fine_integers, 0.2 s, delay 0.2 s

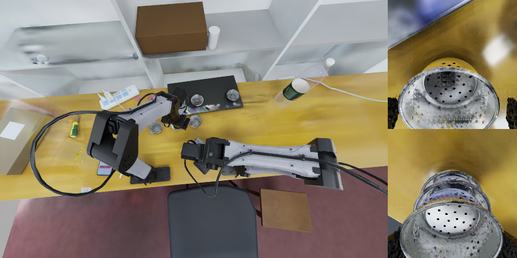R 45 -59 95, 0 -1 -100, 65 -76 1, 74. L 257 82 38, 0 0 -100, -42 -91 0, 94. Camera 0 0 700, 32 -1 -95, -9 -100 -2
4471,-5879,9517,29338,10922,-125,7391,25694,8174,3810,30658,-6803,-69,9365

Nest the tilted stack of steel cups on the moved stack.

4571,-5861,9418,29278,11153,-239,6766,25936,8331,3633,30711,-6853,-65,9400
